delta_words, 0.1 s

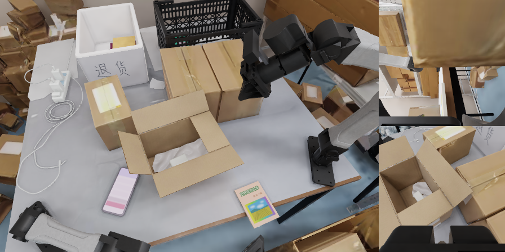R 153 477 442, -70 70 12, 18 1 98, 0. L 203 754 107, 79 6 61, -4 100 -5, 58. Camera 766, 0 81 58, 100 0 0

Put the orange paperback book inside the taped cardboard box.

R right 0 tipaway 0 L right 5 down 3 away 19 tipaway 0 close 1
